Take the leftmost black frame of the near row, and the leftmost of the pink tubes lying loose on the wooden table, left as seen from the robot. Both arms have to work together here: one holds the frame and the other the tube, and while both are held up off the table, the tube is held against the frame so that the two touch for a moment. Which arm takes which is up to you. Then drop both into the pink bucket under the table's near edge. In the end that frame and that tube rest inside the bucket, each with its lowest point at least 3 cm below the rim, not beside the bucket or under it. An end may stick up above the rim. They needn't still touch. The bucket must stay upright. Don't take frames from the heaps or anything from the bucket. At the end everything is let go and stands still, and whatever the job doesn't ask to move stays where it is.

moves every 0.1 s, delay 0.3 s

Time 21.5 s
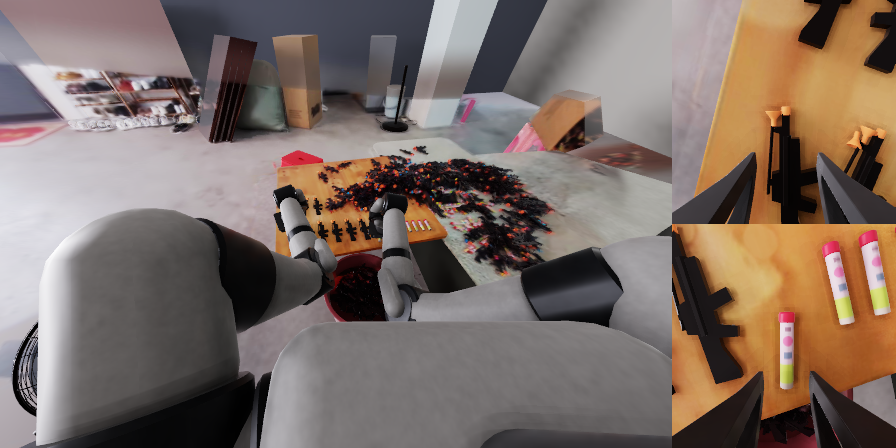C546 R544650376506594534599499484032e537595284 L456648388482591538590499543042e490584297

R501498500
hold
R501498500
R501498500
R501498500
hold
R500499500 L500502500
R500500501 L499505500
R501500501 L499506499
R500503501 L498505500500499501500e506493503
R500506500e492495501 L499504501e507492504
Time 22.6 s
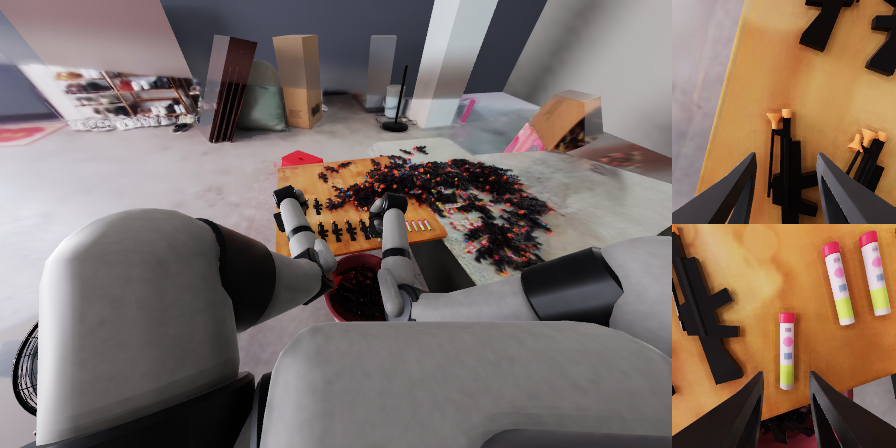C546 R545650376506594534599499483032e537595284 L456649389482590539590500543042e489584297

R499507500e491495501 L505504502
R493506500 L508503504
R493508499 L504504503
R496508498 L503505501
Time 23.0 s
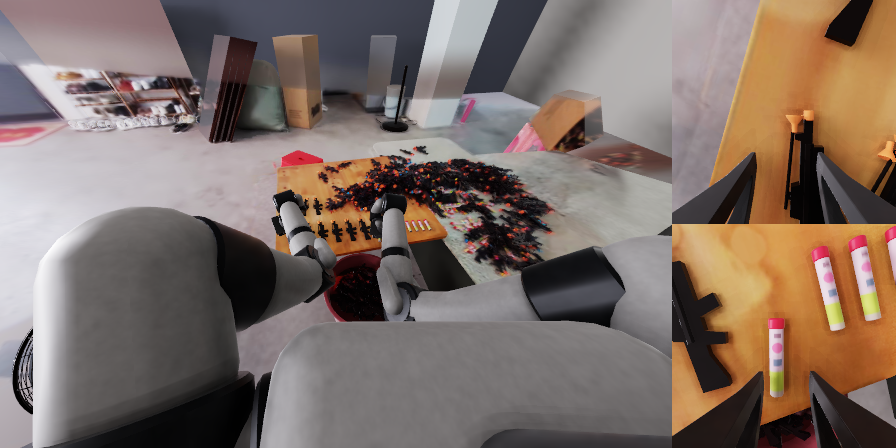C546 R547651377509594534598497483032e536594285 L453652387479590537589502545042e490583298

R496506498499500502478 L502502501501500499475
R496503499499500501478 L500499501501500499475e504495502
R496501500500500501488 L500499500500500499487e504495502
L502499500
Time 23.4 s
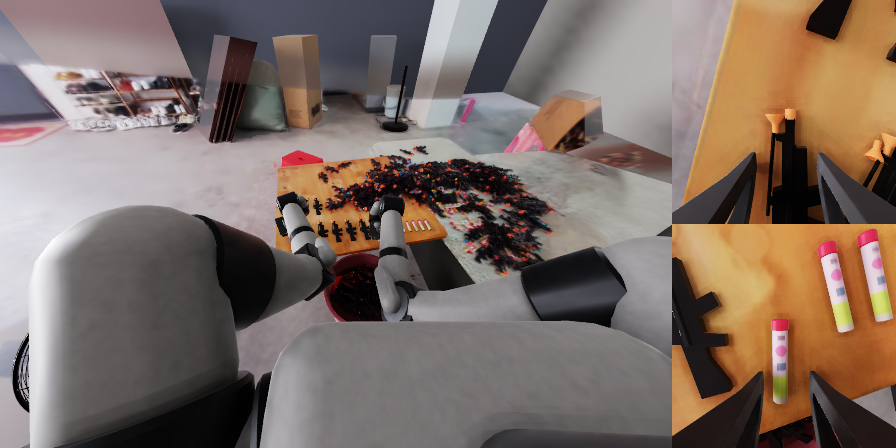C546 R546654377508594534598498483026e535593285 L456654388480590538590501544036e490582299

L506500501
L504499501
R499500499500500501490 L503499500500501499482
R498500499500500501490 L503499500500501499482
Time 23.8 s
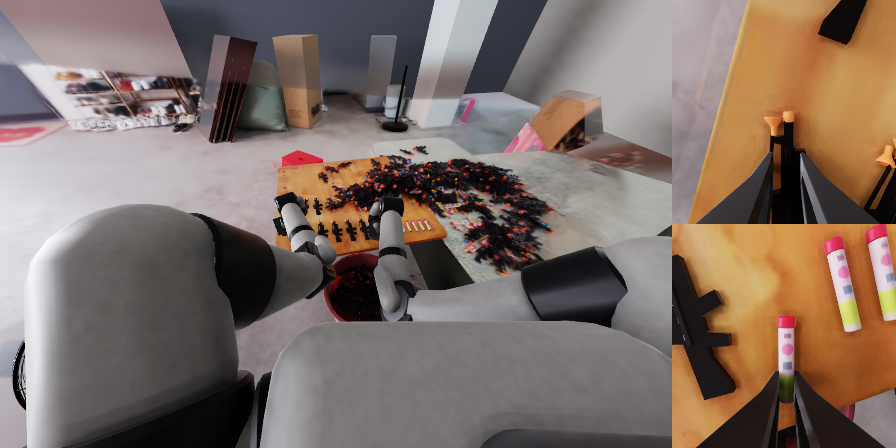C546 R545654377507594534599499483009e535593285 L454654388480590538589501545018e490582299

R499500499500500500491 L503498501500500500483
R500500499500500500491 L501498500500500500483
R499500499500500500491 L499499499500500500483
L498499499
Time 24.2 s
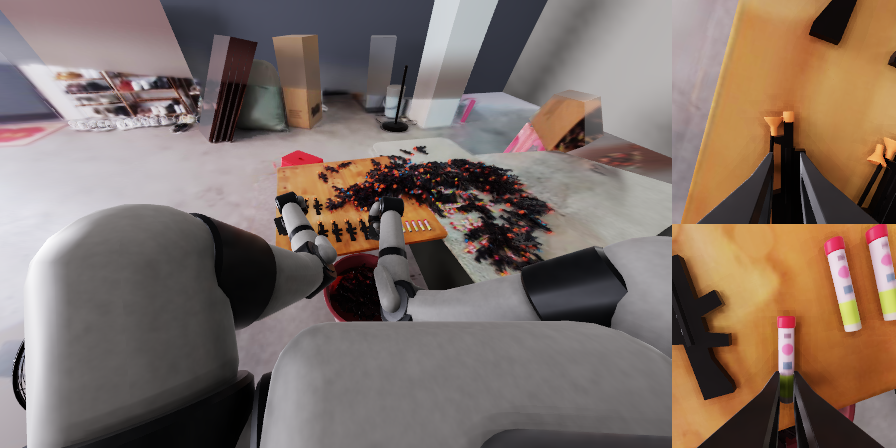C546 R545654377507594534599499483009e535593285 L455654389481590539590500544018e490582299

L498498500
L499499500
L499499500
hold
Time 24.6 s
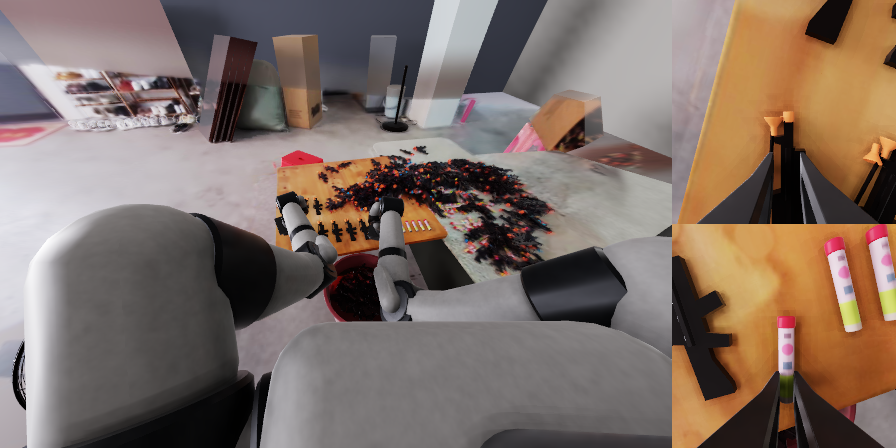C546 R545654377507594534598499483009e535593285 L455654389481590539590499544018e490582299

R500494499500499500491 L499492498
R499488499 L500486497
R498484500502495501491 L504482498501504497490
R497481502504492503491 L509482499501508495490
R497482500506488504491 L509478497501512493490
R496482498507485505491 L507474494502514492490
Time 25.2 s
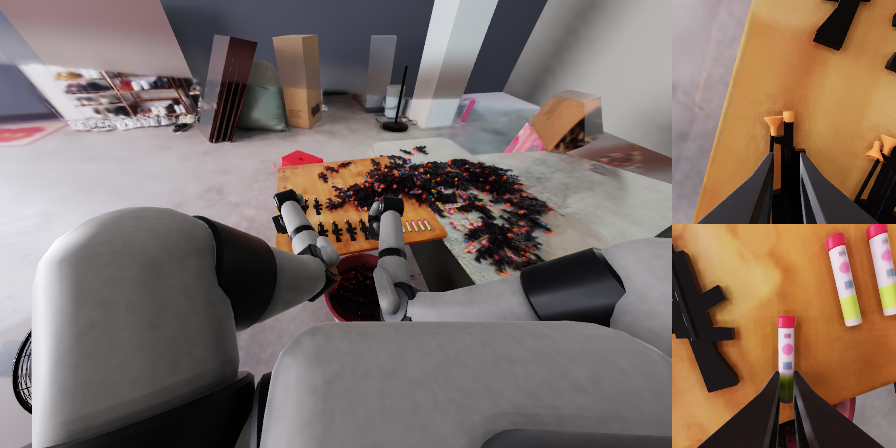C546 R544652377506594534599499484009e536594284 L455650388482590540590499543018e491583298

R491482495509480505491 L511474492503517490490
R489483493510478505491 L518478490503520489490
R485488490510477506491 L525485486503522488490
R484491488510477506491 L526488485503522488490
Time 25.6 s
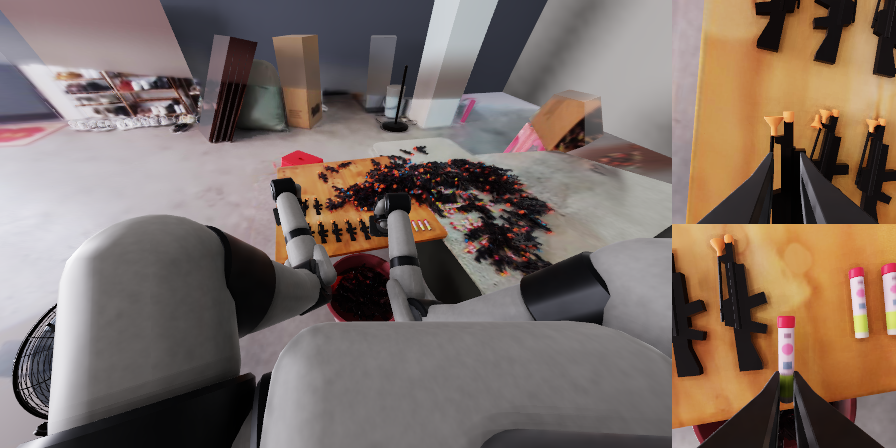C546 R541645377493590543600507503009e545600279 L462640388501589545596486524018e487589293

R480492487511477506491 L530492484503521488490
R478493487511477506491 L532493484503521488490
R477494486510476507491 L536493485504522488490
R476494486510476507491 L535493486504522488490
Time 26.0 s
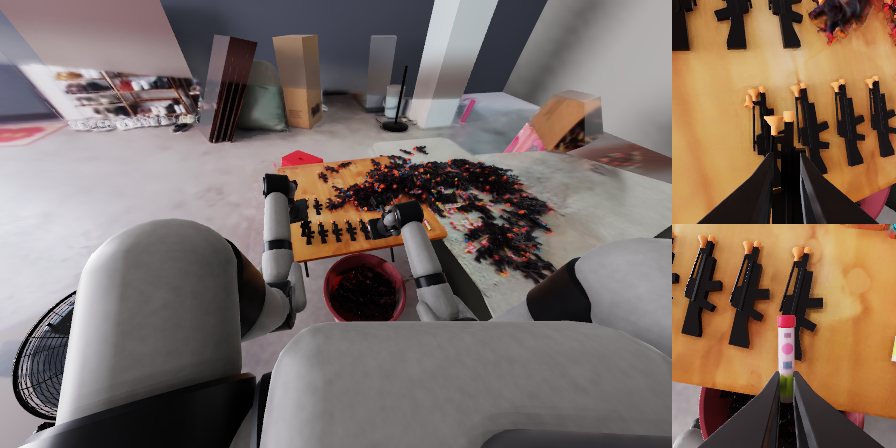C546 R533640373470581550593513535009e562605272 L474633384532583545594468493018e472595287

R476493490510478506491 L535493486504521489490
R475494493510479506491 L533493487504520489490
R477494503508483505491 L528494490503516491490
R480497511505487503491 L522497491502511494490
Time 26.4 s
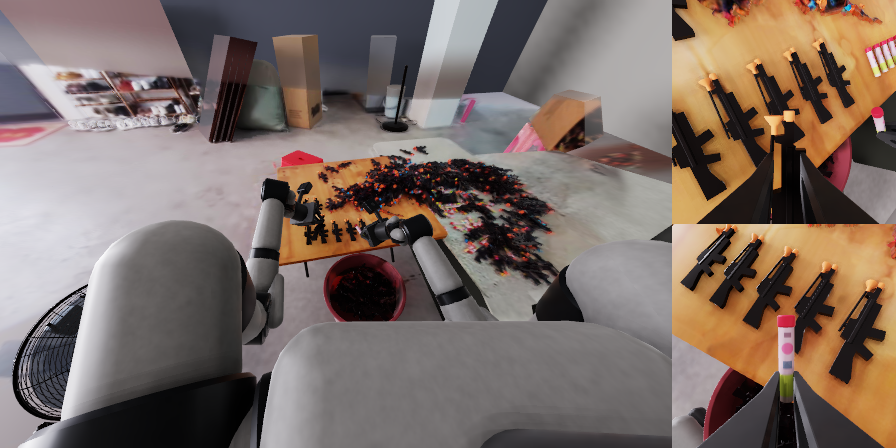C546 R524638368446570548575514565009e574606266 L490630378559573534580453463018e462596283

R487493511503493501491 L511499496501506497490
R493491506502497501491 L504498499
R497493501
R498495500 L499498501
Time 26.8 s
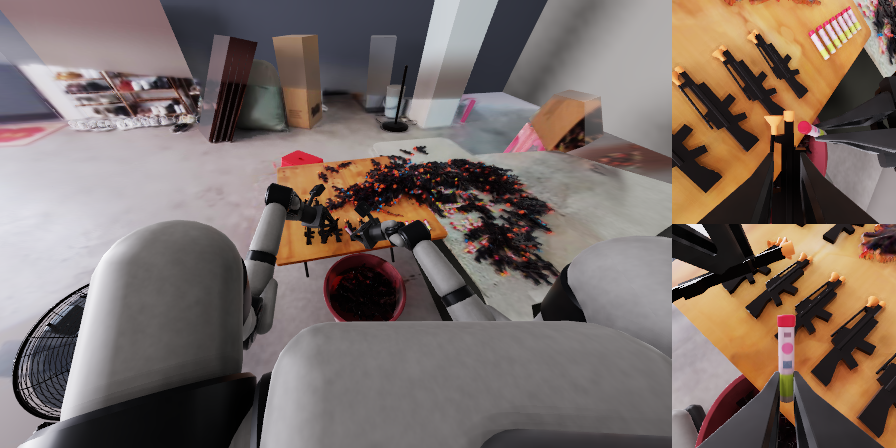C546 R516639369433562541559511580009e578604267 L501629373573565524565446447018e458595281

R498495501 L500498501
R498494501 L500498501
R498495500 L500498500
R499496501
R499496501
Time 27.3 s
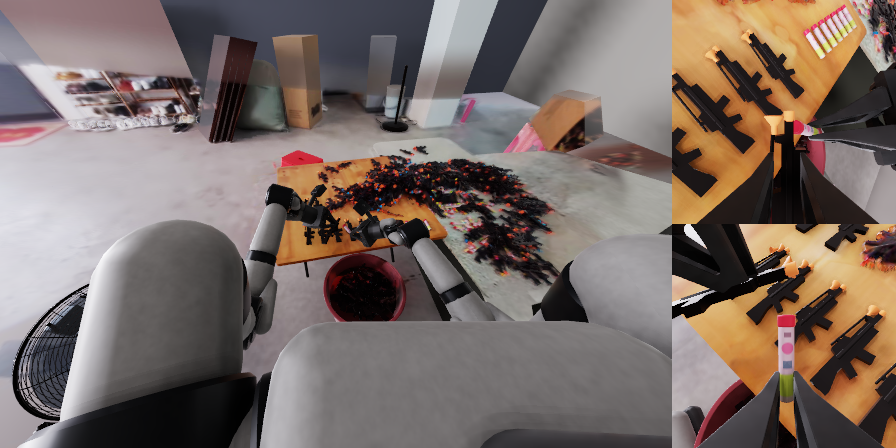C546 R515638370433562540558511581009e577603268 L502629373573564523564446446018e458595281

R499498500
hold
hold
hold
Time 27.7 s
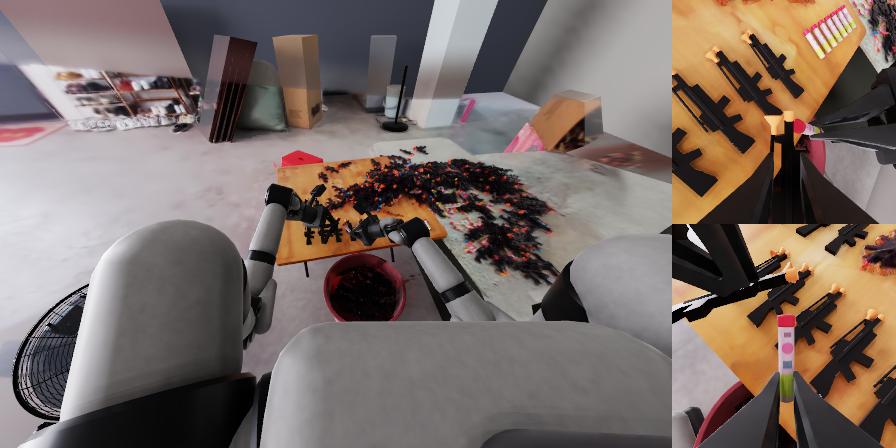C546 R515638370432561541558510581009e577603269 L501629373573564523564446446018e458595281

hold
R498497501
R496496502
R495495503
R495494504
R496496504
R497497504
R498497505
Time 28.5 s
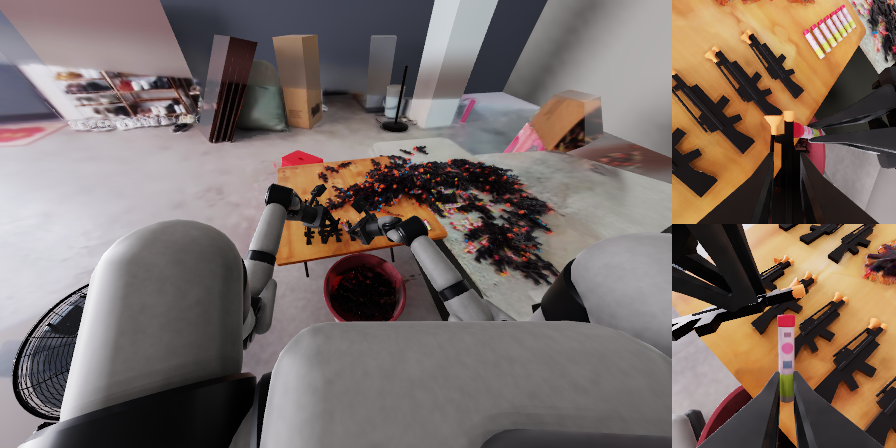C546 R513636371431560540557510582009e577603269 L501629373573564523564446446018e458595281

R497495505
R497494505
R496493506
R495492507
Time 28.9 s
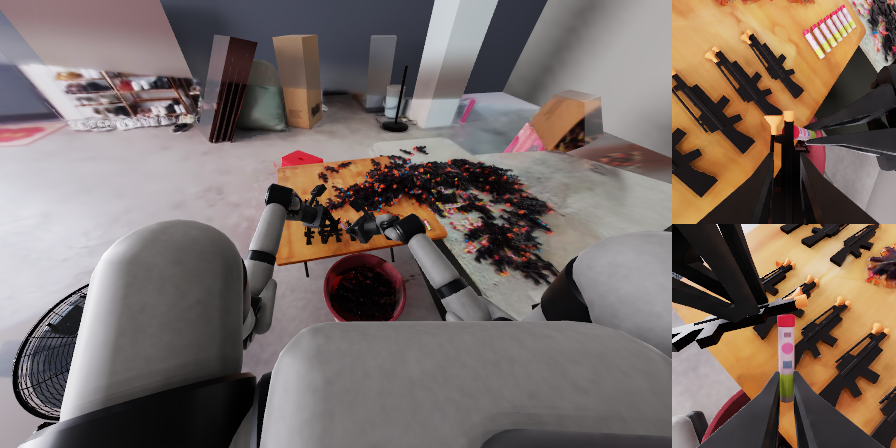C546 R511636371431561539557511581009e576603271 L501629373573564523564446446018e458595281

R500500500500500500491
R500500500
hold
R501499502
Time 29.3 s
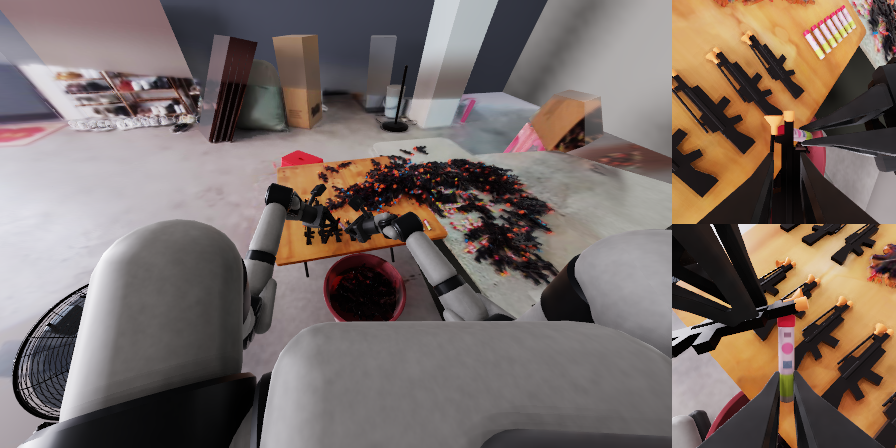C546 R510636372431562539557513581009e575602272 L501629373573564523564446446018e458595282

R501498502
R500497502
R500498502
R500498502
R500498502
R500498502
R500498502
R499497501
R500498501
R500498501
R500498501
R500497501
R500498501
hold
R500498501
R500498500
R500498500
hold
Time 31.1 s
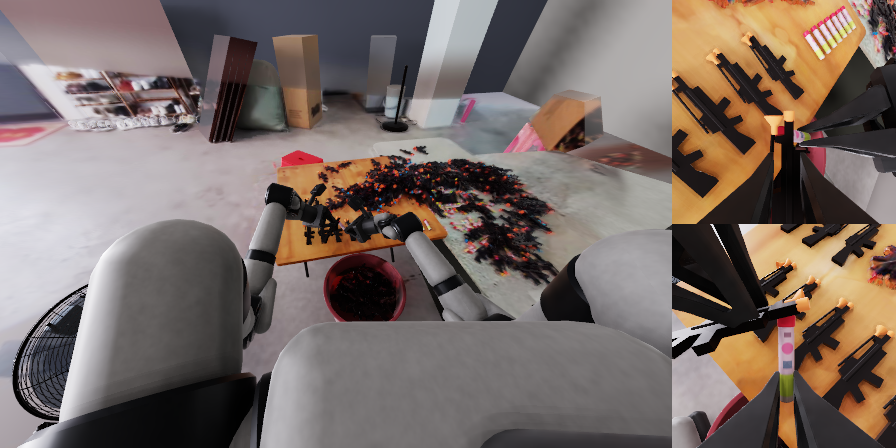C546 R510636372431561539557512581009e575603271 L501629374573564523564446446018e457595281

hold
R508501486 L499499491
R516504472 L497499481501500500490
R529507462499501498491 L505504469503499501490
R539513459496501496491 L512509463504498502490
R547513459496502494491 L522509459506499502490
R547511457496501494491 L527509457507499503490
R544517456496500495491 L528515459508499503490
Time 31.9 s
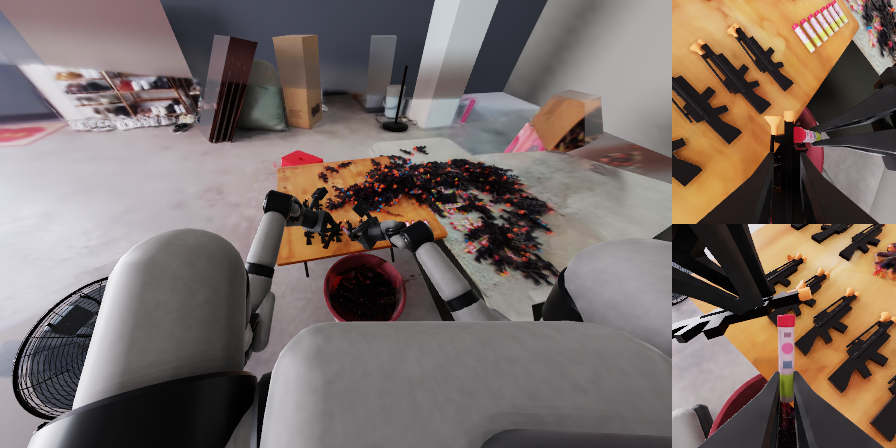C546 R516634363431561540557509582009e581604262 L504628366573563526564449443018e457600273

R544524458496500495491 L528521463509499503490
R534538466496500495491 L524535473508499502490
R525547473496499496491e515491478 L520545481508499502490e506504465
R518553484496500496491e507494490 L513554491506499503490e504501478
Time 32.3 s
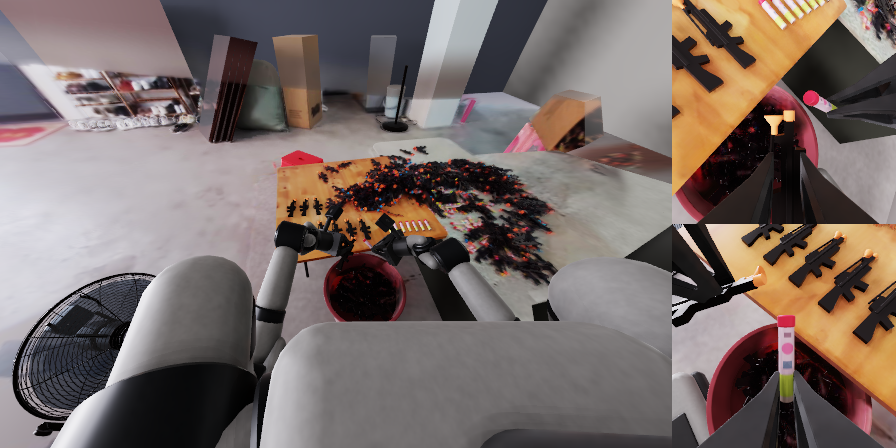C546 R534638349438566542559506580009e592603248 L515633349571562533566458438018e462609255

R518555491497501495491 L511557494505500503490
R511553496498501496491 L508556500505499503490
R509552499499501497491 L509554503505499502490
R509552500499501497491 L511552505505499501490
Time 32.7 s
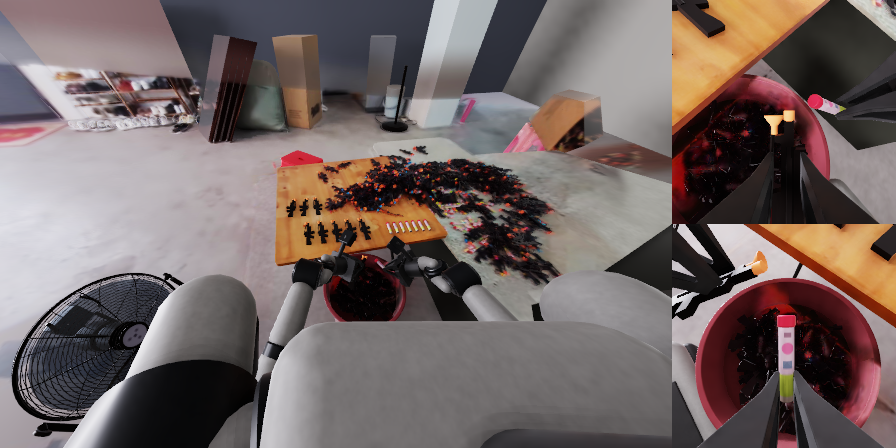C546 R543655342441571539559505581009e596602240 L523651343570560540567466434018e466612242

R509549502499502496491 L510552505505499501490
R508546502499502496491 L509549506505500502490
R506544502 L506544510506499502490
R507534502499501498491 L503531512506499501490
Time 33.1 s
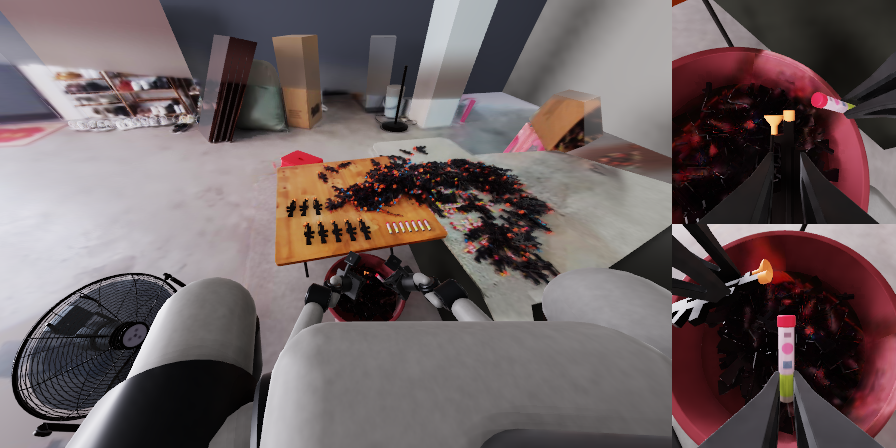C546 R547680341445574538560503580009e591605243 L529679341568558544568472432018e472612244

R506525501 L503522510504499501490
R503510503 L501508509503499501490
R503503502 L499497510
R505501500 L497494508
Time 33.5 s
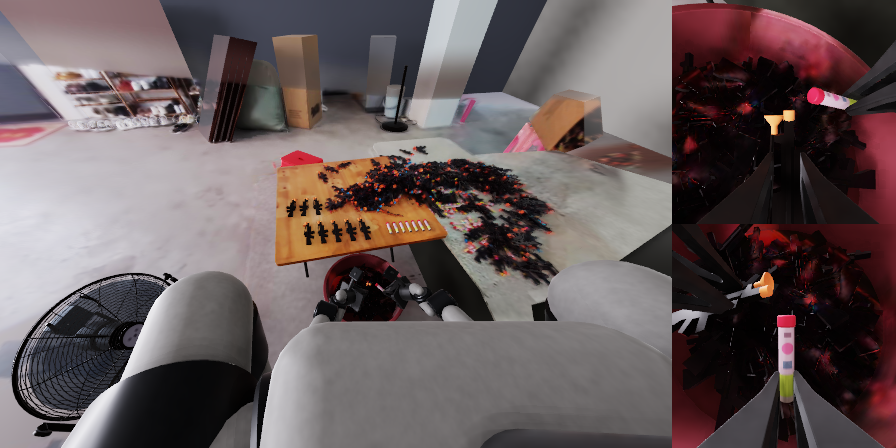C546 R549694341446576537560503580009e586607248 L531694342568557546568476430018e477612250

R505500500 L497495507
R505501499 L497495507
R504501499 L497495507
R504501498 L497496506
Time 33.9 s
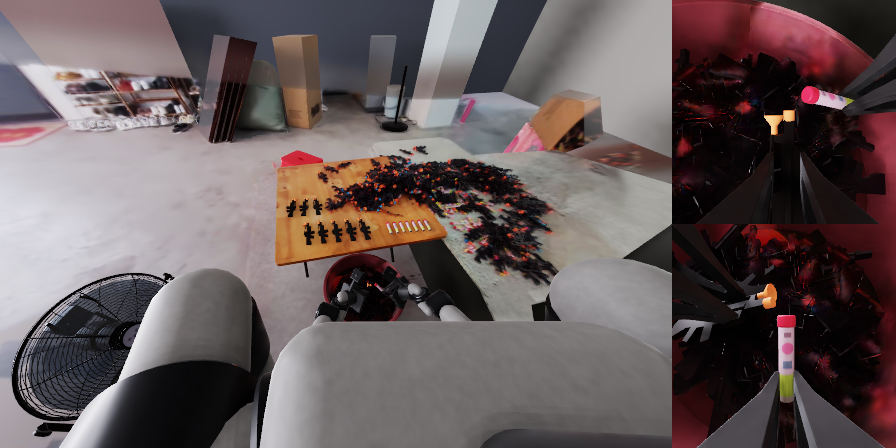C546 R548695342446575538560503580009e585607250 L532696342567557547568477430018e479612252

R503501498 L499497504
R502501498 L500498501
L500499500
hold
hold
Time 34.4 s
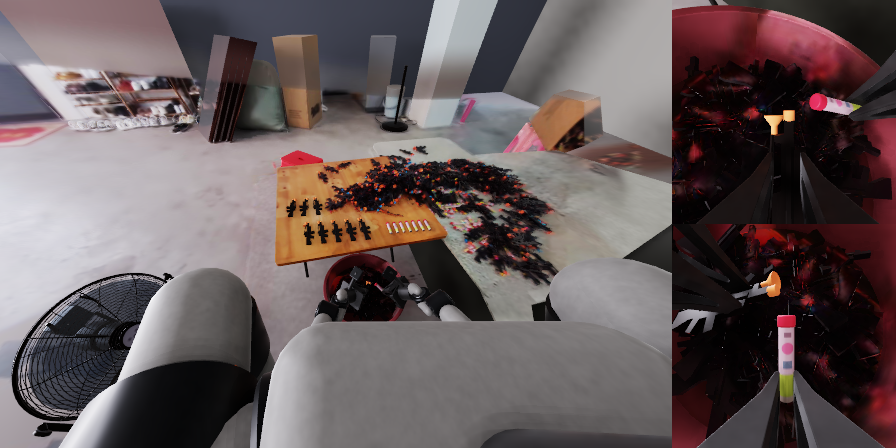C546 R548695342447576538560502580009e585607250 L531695344567557548569478431018e479612253

R501498501
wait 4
R500499500500500499527 L500499500500500500528
R500499500500500500527 L500499500500500500528
R499498500500500500523 L500498500500500500524
R499498500500500500505 L500498501500500500505
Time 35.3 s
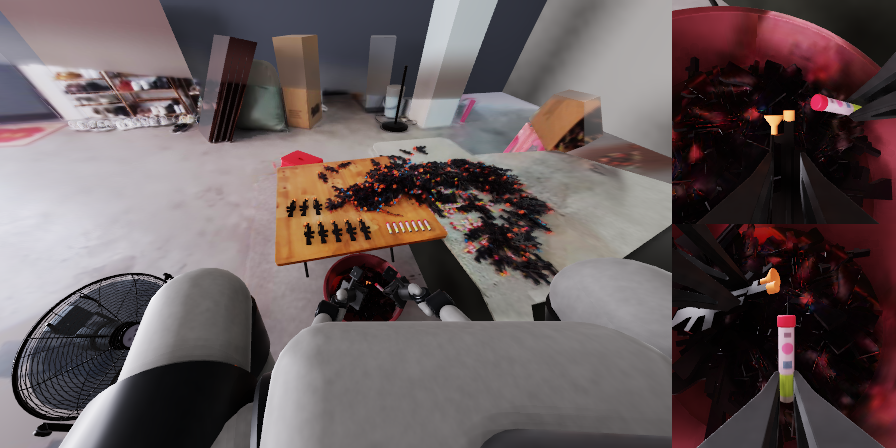C546 R549695342447576538560502580011e585607250 L531695344567557548569478431019e479612253

R499498500
hold
hold
R502486498 L498486497
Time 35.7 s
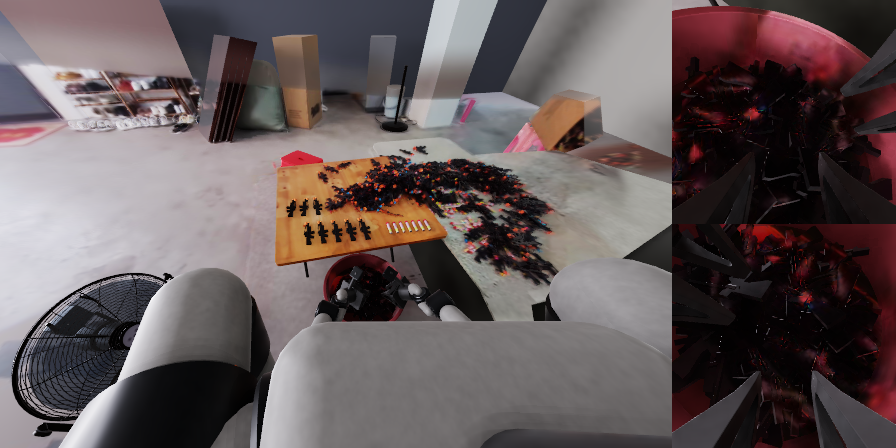C546 R549695342447576538560502580035e585607250 L531695344567557548569478431044e479612252

R504473495 L495473495
R508460492 L494460490
R511456487 L492460481
R512454485 L493458477
R510454485 L493456479
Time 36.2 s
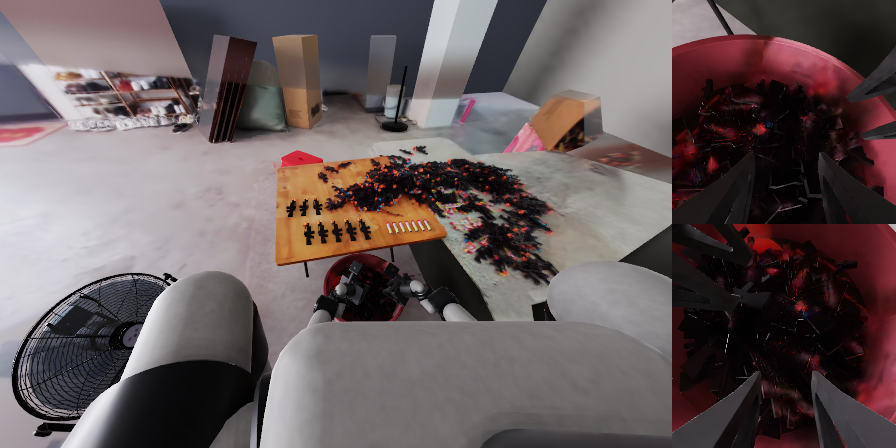C546 R550687342448576539561501579035e588606246 L530686346566556550569480431044e476612248

R508461486 L495462483
R506468487 L497469484
R501484490 L501486487
R499496493 L503498489
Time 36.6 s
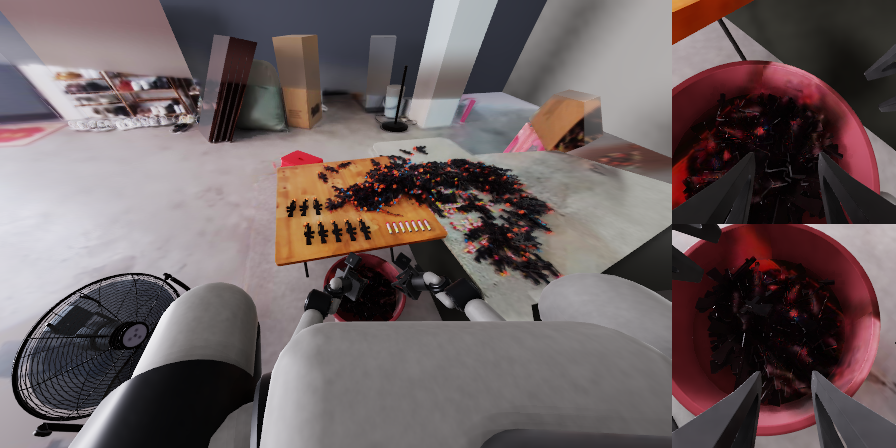C546 R555668339449576540561500579035e597601238 L525667342565556551570481431044e469612237

R498502495 L504503492
R498501495 L504503492
R498501496 L504502493
R498501496 L504502493
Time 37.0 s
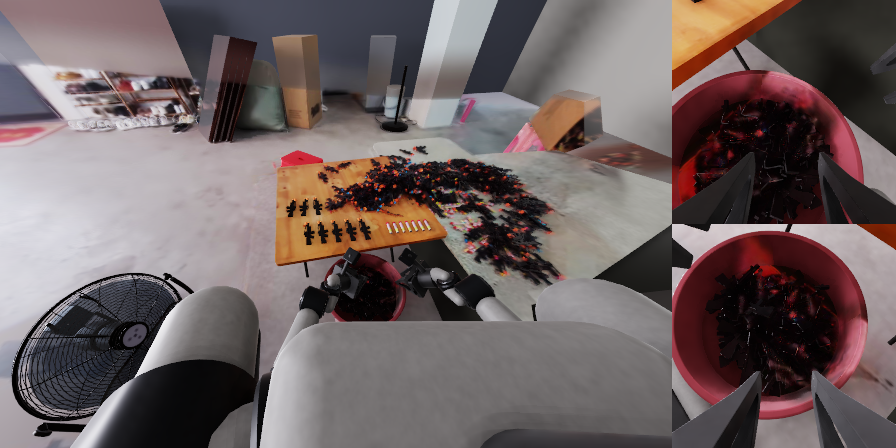C546 R556662337449576540561499579035e601599235 L524661340565556551570481431044e467612234

R499500498 L503502495
L502501497
L501500498
hold
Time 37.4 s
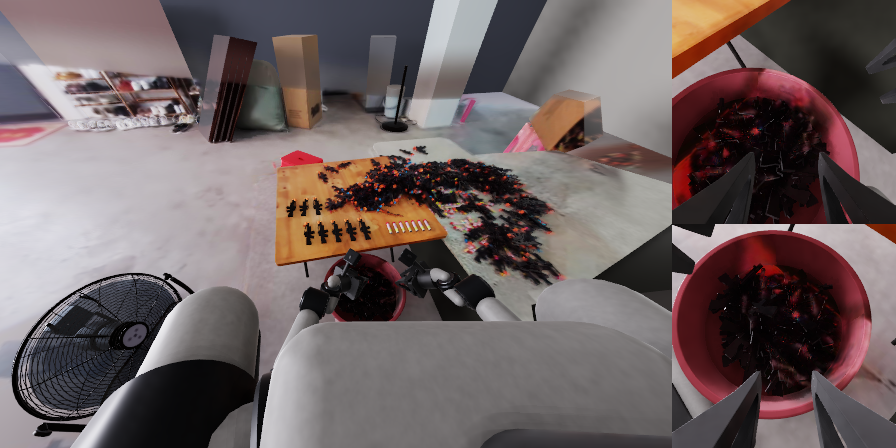C546 R556662337448576539561501579035e601599235 L525661339566556550569480431044e467612234

hold
hold
hold
hold
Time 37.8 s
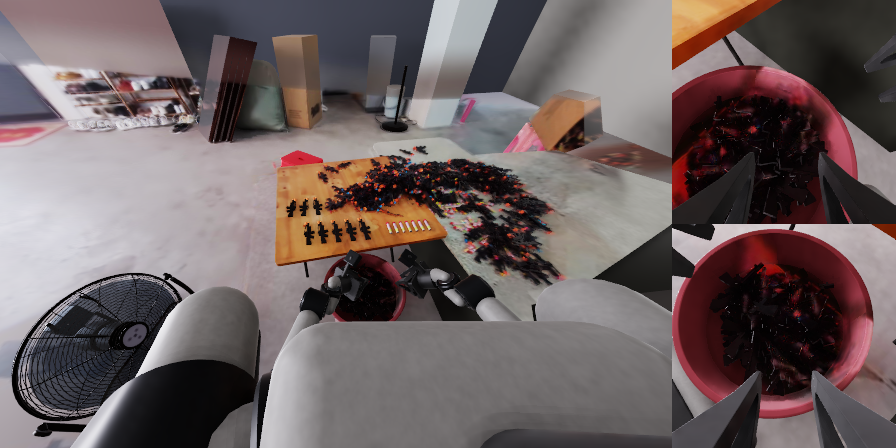C546 R556662336448576539561501580035e601599235 L525662338566556549569479431044e467612234

hold
hold
hold
hold
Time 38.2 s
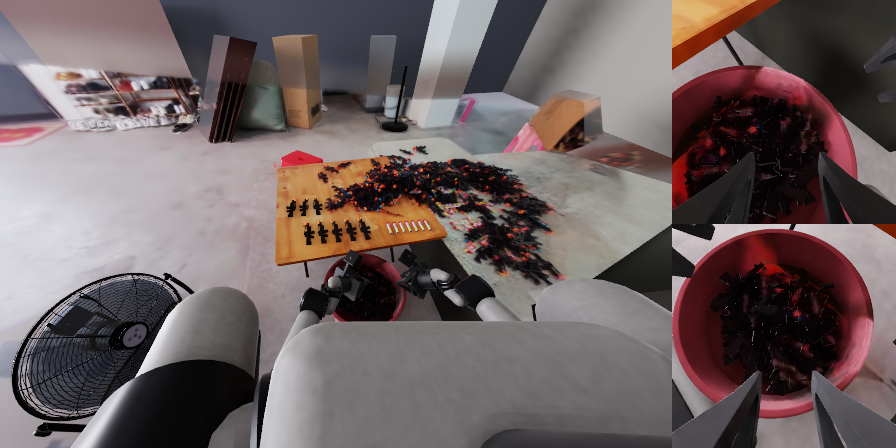C546 R556662336448576539561501580035e601599235 L525662338567556549569479431044e467612234

hold
hold
hold
hold
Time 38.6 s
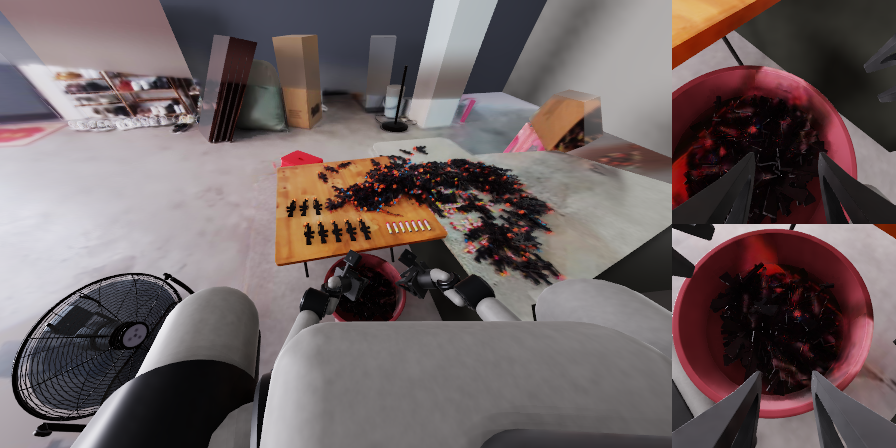C546 R556662336448576539561501580035e601599235 L525662338567556549569479431044e467612234

hold
hold
hold
hold
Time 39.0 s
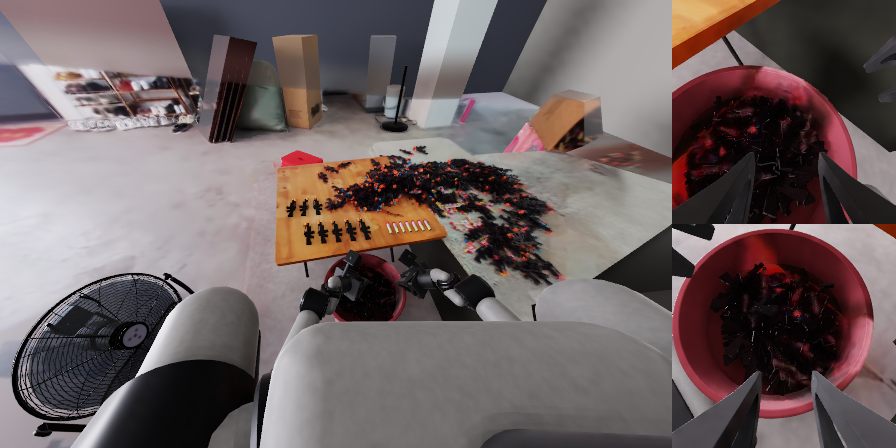C546 R556662336448576539561501580035e601599235 L525662338567556549569479431044e467612234

done
